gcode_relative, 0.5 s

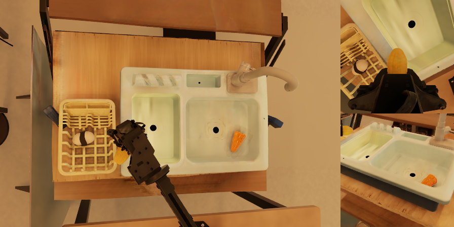R 296 205 124, -16 -3 -99, -49 -87 11, 30. Camera 342 260 796, 4 -22 -97, 2 -98 22

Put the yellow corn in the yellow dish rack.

G91 G1 X-12.4 Y56.4 Z-28.3 A-1.9 B1.9 C-12.3 S0.0
